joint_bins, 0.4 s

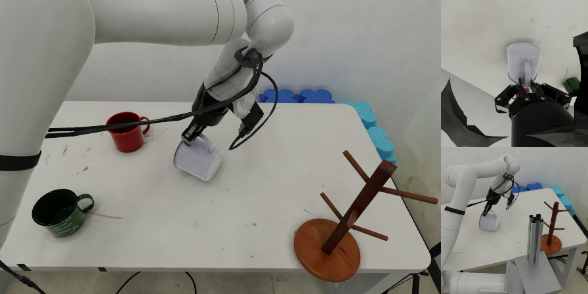R joints 55 105 121 -60 -214 89 123, 547 11 118, 7 43 -90, -98 20 2, 27. Camera 74 -220 637, 65 21 -73, 31 -95 1

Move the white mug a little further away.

128 128 128 128 128 128 127 68
